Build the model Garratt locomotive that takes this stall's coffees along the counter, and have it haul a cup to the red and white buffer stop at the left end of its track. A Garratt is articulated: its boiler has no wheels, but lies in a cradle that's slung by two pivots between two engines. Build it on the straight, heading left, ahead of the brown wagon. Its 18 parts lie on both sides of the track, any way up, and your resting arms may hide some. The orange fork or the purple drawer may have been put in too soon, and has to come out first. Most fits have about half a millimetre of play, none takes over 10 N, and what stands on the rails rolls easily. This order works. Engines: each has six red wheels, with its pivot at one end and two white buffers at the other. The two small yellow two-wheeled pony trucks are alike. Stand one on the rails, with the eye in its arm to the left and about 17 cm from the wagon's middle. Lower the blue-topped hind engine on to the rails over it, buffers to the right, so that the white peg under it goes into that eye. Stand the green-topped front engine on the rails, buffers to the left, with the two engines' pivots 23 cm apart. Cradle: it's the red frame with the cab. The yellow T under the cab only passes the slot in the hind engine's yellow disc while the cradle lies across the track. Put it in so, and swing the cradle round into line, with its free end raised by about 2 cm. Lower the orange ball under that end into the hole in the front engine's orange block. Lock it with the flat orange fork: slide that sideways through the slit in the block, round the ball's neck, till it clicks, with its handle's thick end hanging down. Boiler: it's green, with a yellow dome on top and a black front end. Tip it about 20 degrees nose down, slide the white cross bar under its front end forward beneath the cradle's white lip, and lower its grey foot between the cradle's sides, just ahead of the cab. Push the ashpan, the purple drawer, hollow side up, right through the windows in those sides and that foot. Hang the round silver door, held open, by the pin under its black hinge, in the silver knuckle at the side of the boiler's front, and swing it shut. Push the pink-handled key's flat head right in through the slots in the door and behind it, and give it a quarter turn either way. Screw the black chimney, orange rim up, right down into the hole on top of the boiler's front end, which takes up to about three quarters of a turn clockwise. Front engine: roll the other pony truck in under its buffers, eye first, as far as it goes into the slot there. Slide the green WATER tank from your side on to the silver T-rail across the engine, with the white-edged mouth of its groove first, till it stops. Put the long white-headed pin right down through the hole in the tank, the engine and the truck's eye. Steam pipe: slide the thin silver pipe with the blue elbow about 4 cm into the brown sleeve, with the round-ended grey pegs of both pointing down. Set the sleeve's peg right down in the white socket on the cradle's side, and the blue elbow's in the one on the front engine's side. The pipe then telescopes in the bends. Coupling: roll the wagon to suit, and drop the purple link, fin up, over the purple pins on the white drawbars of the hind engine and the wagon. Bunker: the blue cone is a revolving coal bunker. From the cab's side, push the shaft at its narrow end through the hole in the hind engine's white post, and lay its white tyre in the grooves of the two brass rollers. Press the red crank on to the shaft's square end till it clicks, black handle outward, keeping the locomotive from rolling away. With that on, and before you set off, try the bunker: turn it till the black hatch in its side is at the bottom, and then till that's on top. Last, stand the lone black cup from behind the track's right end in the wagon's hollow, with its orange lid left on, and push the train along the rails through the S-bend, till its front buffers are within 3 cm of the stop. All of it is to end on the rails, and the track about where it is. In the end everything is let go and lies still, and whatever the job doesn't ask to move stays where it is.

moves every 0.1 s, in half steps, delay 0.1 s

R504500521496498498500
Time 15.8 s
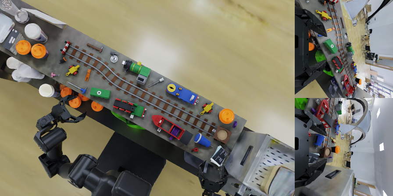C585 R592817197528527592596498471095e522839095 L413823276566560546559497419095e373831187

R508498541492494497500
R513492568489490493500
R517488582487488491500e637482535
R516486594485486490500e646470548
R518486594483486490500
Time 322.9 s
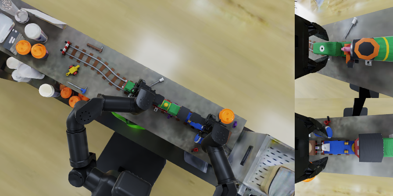C585 R583844240500600499547501588081e579744164 L482842295476596513452500412068e430749261

L509468495
L507474495
L503486494
L500494496
L500500496
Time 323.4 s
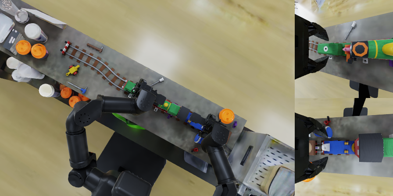C585 R583844240500600499547501588081e579744164 L483837294476596514452501412068e430746260

L500500496
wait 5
L490494503498504500500
L479488508498508500500
L466484515498510500500
L464484514498510500500
L456478519498514500500
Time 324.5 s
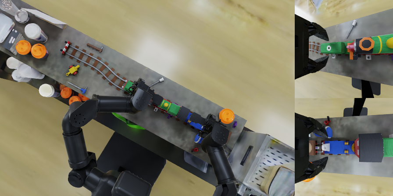C585 R583844240500600499547501588081e579744164 L479834296477597513446499416068e422744259

L449474523498518500500
L437470529496524500500
L426470530494532499500
L418474533492538499495
L418480533492544499495
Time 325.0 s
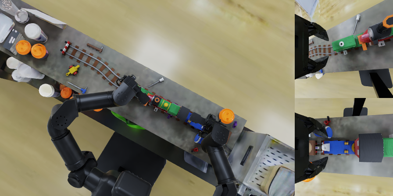C585 R583844240500600499547501588081e579744164 L466828302480597514428495431067e406743256

L418488537492548499490
L418492537490550499492
L418496535488552499489
L420498536490552499492
L420500538490552499490
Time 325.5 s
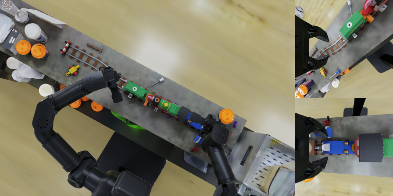C585 R583844240500600499547501588081e579744164 L446825310487598513404491474055e388749252

L422502536490552497493
L420504536490552499490
L422506536488552501493
L422506536490552501489
L414506537492548501492
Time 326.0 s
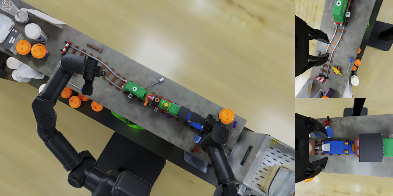C585 R583844240500600499547501588081e579744164 L427825318493599510404491526042e391752255

L458510518492528499495
L437508525490544501493e537440492
L401510538488562503494e510448483
L374532547484574502495e490468483
L353548555481590504500e475490487
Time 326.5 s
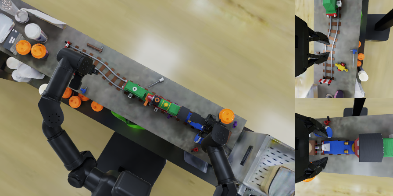C585 R583844240500600499547501588081e579744164 L418831323496600508411493544032e398749257

L346562546477594506500e471508491
L346574528471596507500e470528497
L361576499467586511500e472536501
L380574477466568513500e477540504
L421554469477536512500
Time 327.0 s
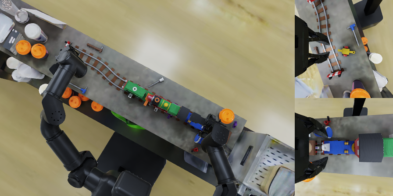C585 R583844240500600499547501588081e579744164 L399841336500600506439495579030e395750256

L467524484491506505500
L500504498
hold
hold
hold
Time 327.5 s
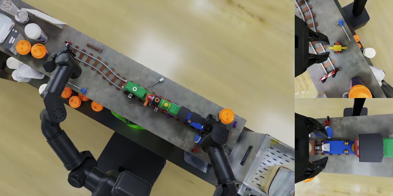C585 R583844240500600499547501588081e579744164 L392846333496600499446499584030e394754257

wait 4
L500506498
L500512498
L498516498
L498516496
L496516498
L498514498
L496512498500498500500
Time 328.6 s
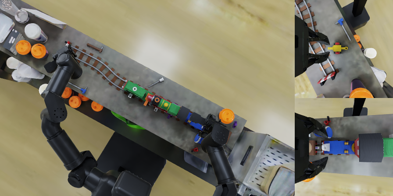C585 R583844240500600499547501588081e579744164 L392849333496600499447499585030e394755257

L496510498
L496510498
L496510498
L496508498
L496508498500498502500
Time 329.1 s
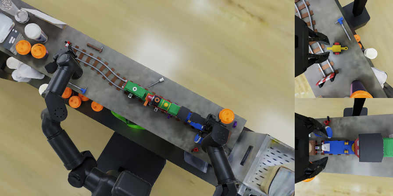C585 R583844240500600499547501588081e579744164 L392851333496600499446499584030e394756258

L496508500
L498506500
L498504500
L500506500
L498506498
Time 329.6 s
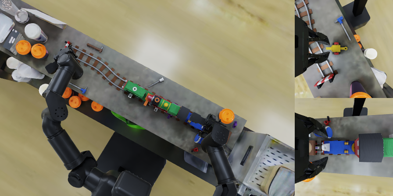C585 R583844240500600499547501588081e579744164 L392852333496600499445499584030e394756258

L498508498
L498508498
L498508498
L498506500498498500500
L498506500
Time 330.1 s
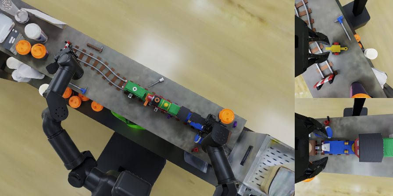C585 R583844240500600499547501588081e579744164 L392854332496600498445500584030e394757258

L498504500500500500470
L500502500500500500470
L498500500500500500478
L498500500500500500489
L498500498500500500489
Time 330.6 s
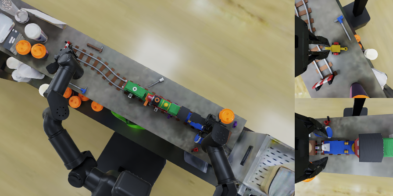C585 R583844240500600499547501588081e579744164 L392854333496600498445500583012e395757258

L498500498500500500489
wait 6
L506484499502496498490
L515466496505494494490
L527442495507490491490
L533428493509488489490
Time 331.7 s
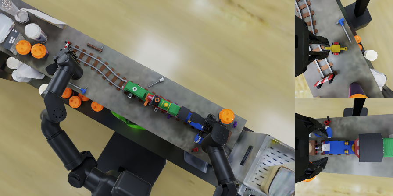C585 R583844240500600499547501588081e579744164 L393850331498600499442499581012e392755256

L547410491516482484490
L556398488518476478490
L564412487521472472490
L564432489525470471490
L562462484523468470490
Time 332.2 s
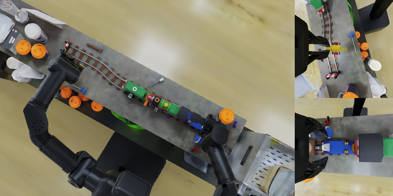C585 R583844240500600499547501588081e579744164 L403831328511598515426498567012e380749248

L562474488521466470490e437556465
L554484488515462473490e455552473
L543488489509456477490
L539494488500452482490
L537498488492448485490
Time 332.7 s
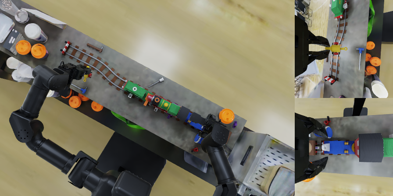C585 R583844240500600499547501588081e579744164 L417827325522591534407509536012e368761241

L531500489485450488490
L523504488481454492490
L521504490481456494490
L521506490478458496490
L521508488476460495490
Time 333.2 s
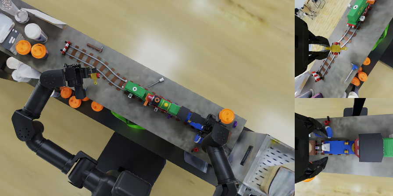C585 R583844240500600499547501588081e579744164 L424826322517595527402520491012e367763241

L519508490476458497490
L519514490476458497490
L521516488476460497490
L521524488476460497490
L523528488476458497490
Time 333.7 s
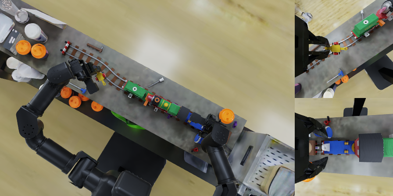C585 R583844240500600499547501588081e579744164 L430829320514598512415518451012e372757244

L526540487474458499490
L530548487474460497490
L530560487478462498490e533500526
L527570489480462498490
L530568485480468498490
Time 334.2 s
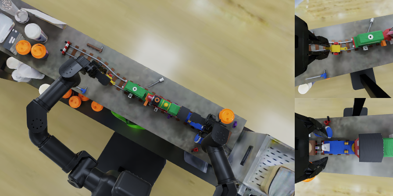C585 R583844240500600499547501588081e579744164 L436839317516599498436509423012e379754249

L523564488482474500490
L517550494488478501490
L513542495490482501490
L508522497496492500490
L502508502
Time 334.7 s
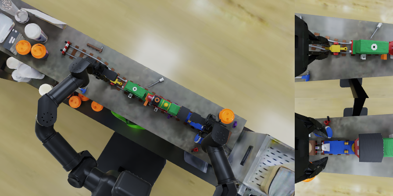C585 R583844240500600499547501588081e579744164 L442851314519598489453500412012e386756253

hold
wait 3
L510504497
L521508494502498498490
L521510490
L524506486
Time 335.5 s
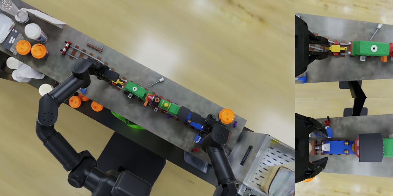C585 R583844240500600499547501588081e579744164 L444853314520598491454501411012e386756254

L526502485
L528500483
L528500485
L530500485
L528502485
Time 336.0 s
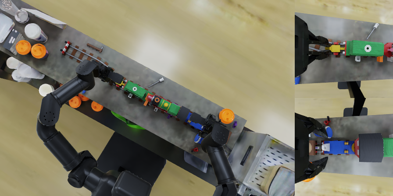C585 R583844240500600499547501588081e579744164 L450853311520598491454501411012e388755255

L526502483
L528502483
L524502486
L519506490
L517508490
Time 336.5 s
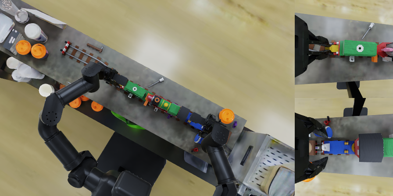C585 R583844240500600499547501588081e579744164 L456853308520598491454501411012e391753255

L513506491500500500514
L505504494500500500508
L498504498500500502507
L498502498
hold
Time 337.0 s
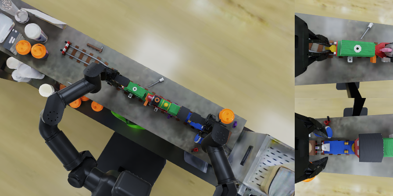C585 R583844240500600499547501588081e579744164 L458854307520598492454502411019e392753256

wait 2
L490500503
L481498508
L485498510e484512496
L485496510e484512496
L483498508
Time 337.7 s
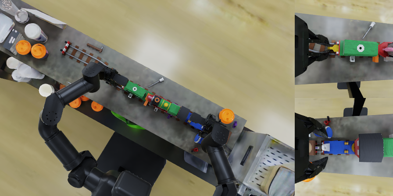C585 R583844240500600499547501588081e579744164 L455853309519598491454501411019e390754255

L481498510
L489498507500500498487
L498498504500500498487
L498498504500500500490
L498498504
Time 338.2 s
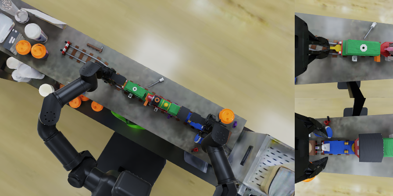C585 R583844240500600499547501588081e579744164 L453853309520598491454501411006e389755255

hold
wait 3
L506500497
L513500493500500500505
L515502492
L513502491
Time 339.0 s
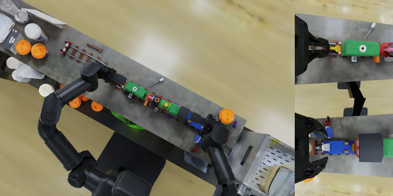C585 R583844240500600499547501588081e579744164 L454853309519598491454501411002e389755255

L511502491
L513500491
L511500493
L511502495
L509502495
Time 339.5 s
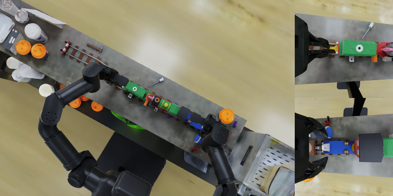C585 R583844240500600499547501588081e579744164 L456853308519598491454501411003e391754256

L509502493
L509500493
L509500495
L508500497
L506502497
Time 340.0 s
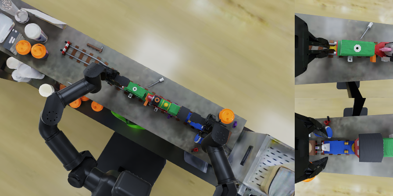C585 R583844240500600499547501588081e579744164 L458853307519598491454501411003e391754256

L505502494
L505502494
L507500495
L506500497
L506500497
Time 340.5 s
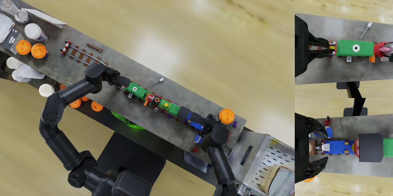C585 R583844240500600499547501588081e579744164 L459853307519598491454501411003e392754256

L509500495
L509500495
L509502495
L507502495
L505502494
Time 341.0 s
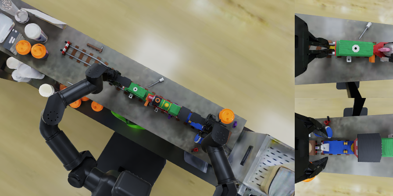C585 R583844240500600499547501588081e579744164 L460853306519598491454501411003e392754256

L502500496
hold
hold
hold
hold
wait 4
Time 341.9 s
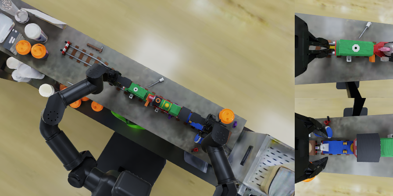C585 R583844240500600499547501588081e579744164 L460853306519598491454501411003e392754256

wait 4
L502500500
L504500498
L504502496
L506502497
L506502497
L504502496
hold
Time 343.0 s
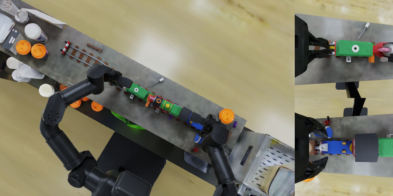C585 R583844240500600499547501588081e579744164 L461853306520598491454501411003e393753256

hold
hold
hold
hold
hold
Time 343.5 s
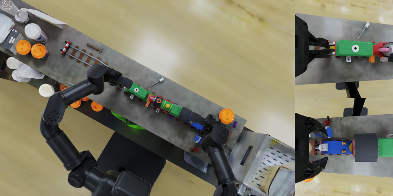C585 R583844240500600499547501588081e579744164 L462853305520598491454501411003e393753256

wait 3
L502500498
L504500498
L506500497
L506500497
L506500499
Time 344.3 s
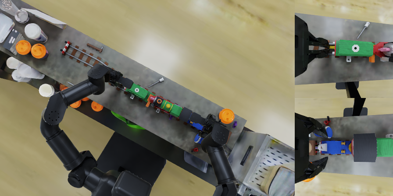C585 R583844240500600499547501588081e579744164 L462853305519598491454501411003e394753257

L504500498
L504500498
hold
hold
hold
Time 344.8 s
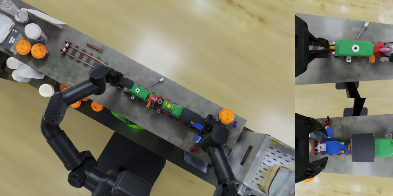C585 R583844240500600499547501588081e579744164 L463853304519598491454501411003e394753257

hold
hold
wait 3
L491492505497500494505
L485484508493500487505
L487482513488498479509
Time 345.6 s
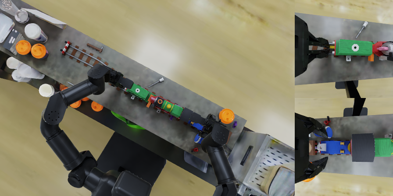C585 R583844240500600499547501588081e579744164 L463853304522597489453501412004e393754257

L497482510487498474508
L499486508485498472513
L497486506485498472510
L495488508485498472513
L497490506485498472509
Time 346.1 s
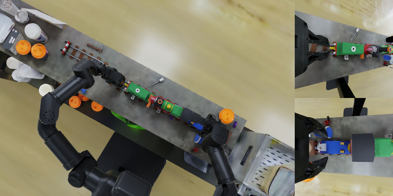C585 R583844240500600499547501588081e579744164 L464848305544587477453501412019e387760255

L493498505492498485506
L489504505
L496500502
L496500504
L496500502
L496500502
L496500502
L496500502
L496500502
L496500502
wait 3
L502506500
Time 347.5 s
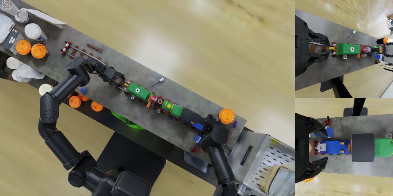C585 R583844240500600499547501588081e579744164 L463847305552581473453501412026e386764255

L504510498
L506514497498502500500
L508514497
L506510497
L506508497
L508508497
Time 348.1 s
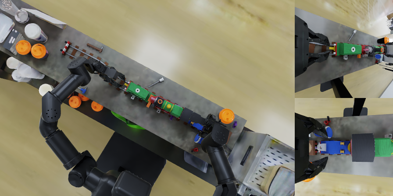C585 R583844240500600499547501588081e579744164 L464849305552581472453500412026e387765256

L508508497
L508508497
L508508499500502498500
L506506497
L504506498
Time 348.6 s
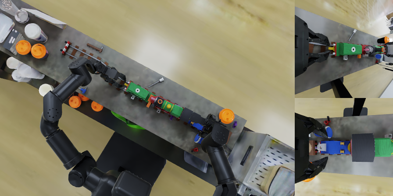C585 R583844240500600499547501588081e579744164 L465851305552580472452500412026e388765257

L506506499
L506506499
L506504497
L506504497
L506504497
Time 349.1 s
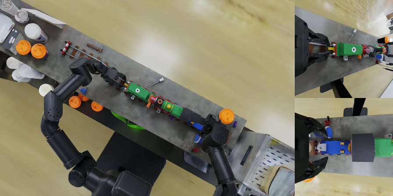C585 R583844240500600499547501588081e579744164 L466851305553580472452501412026e388766257

L507506495
L507506495
L507506495
L507506495
L507506495
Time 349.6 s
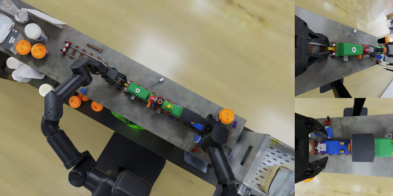C585 R583844240500600499547501588081e579744164 L466852305552580472452500412026e388766257

L507504495498502500475
L507504495498502500475
L504502498500502500482
L502504498500500500489
L502504500500500502489
